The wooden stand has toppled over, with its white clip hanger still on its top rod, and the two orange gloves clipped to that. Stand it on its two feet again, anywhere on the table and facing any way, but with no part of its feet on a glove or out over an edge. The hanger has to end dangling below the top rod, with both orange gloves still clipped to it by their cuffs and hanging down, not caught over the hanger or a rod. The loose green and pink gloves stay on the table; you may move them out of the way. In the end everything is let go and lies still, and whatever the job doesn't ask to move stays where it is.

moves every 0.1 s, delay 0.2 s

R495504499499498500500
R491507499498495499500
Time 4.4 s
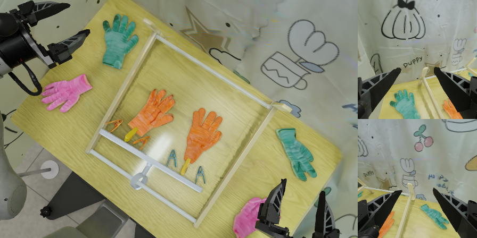C583 R565620231535526590593502464082e482648145 L447620322576526559562497421083e386647219

R481514497496490498500
R474521495494487498500
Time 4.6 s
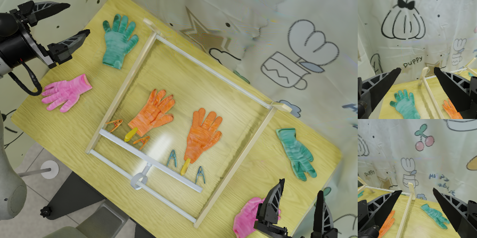C583 R564621231533526591594502466082e482647144 L447620322576526559562497421083e386647219

R484516496495492499500
R483515496495492499500
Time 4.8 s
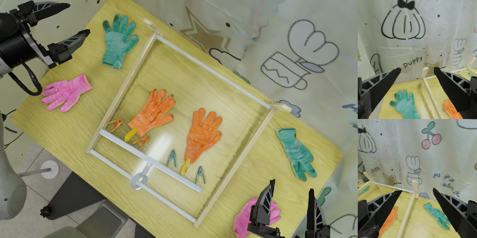C583 R559624231525528592597499474082e482647140 L447620322576526559562497421083e386647219

R474519496494488498500
R478518496495490499500
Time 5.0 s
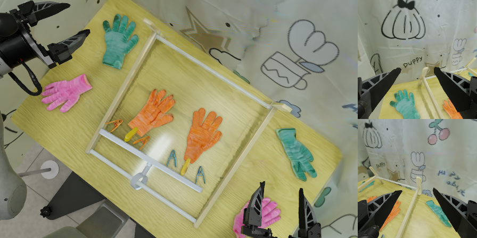C583 R556627230520531593598497480082e482646136 L447620322576526559562497421083e386647219

R478518496495490499500
R472520495494487498500
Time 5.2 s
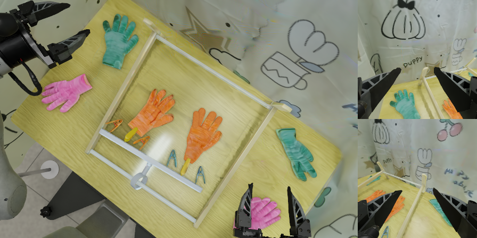C583 R550631229513535593599495488082e482645132 L447620322576526559562497421083e386647219

R476517495495490499500
R477517495495490499495
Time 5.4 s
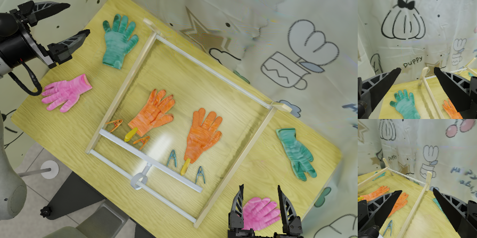C583 R545634229506538592600494496082e482644130 L447620322576526559562497421083e386647219

R471519495494487498495
R476517495495489498500e507489478
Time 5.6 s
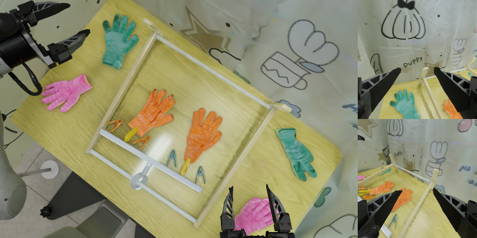C583 R541637228500541591600493503081e482643126 L447620322576526559562497421083e386647219

R476518494495490498490e508488477
R472522493493488498490
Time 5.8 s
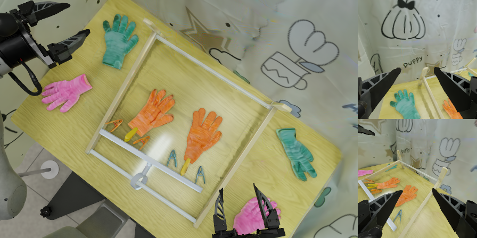C583 R535641227492544589599492513078e482641123 L447620322576526559562497421083e386647219

R474518494494489499494
R475517494495490499489
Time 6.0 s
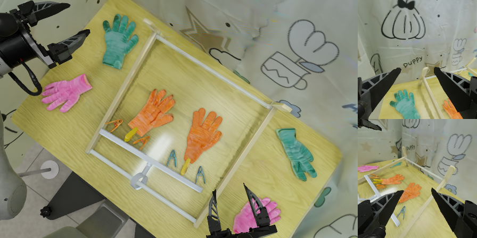C583 R530644226486548587597491520072e484639119 L447620322576526559562497421083e386647219

R472520492495488498489e511486481
R474518493495489498494e514484480
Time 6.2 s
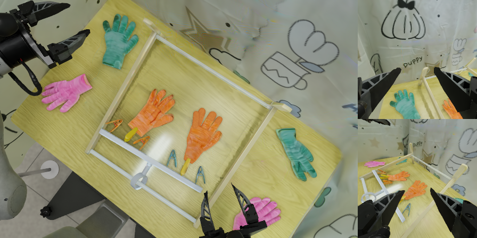C583 R525648225480551584596491528067e485637116 L447620322576526559562497421083e386647219

R474520492494489499490
R471520492494487499490
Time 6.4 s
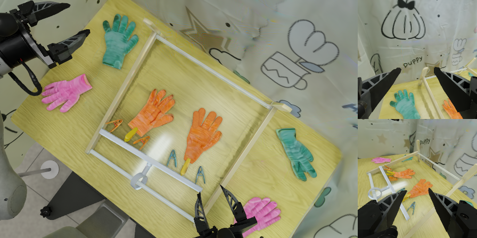C583 R519652224474554580593491536059e487635113 L447620322576526559562497421083e386647219

R475519492495489499494
R476520491495489498493e514486489
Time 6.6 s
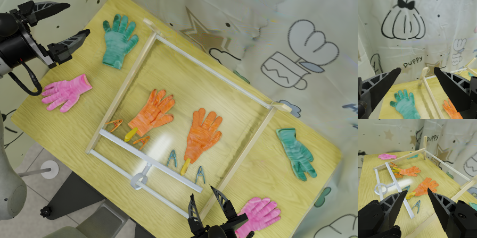C583 R514655223468557575589491544053e489633110 L447620322576526559562497421083e386647219

R473523489494488498493e517484488
R474522489495489499500
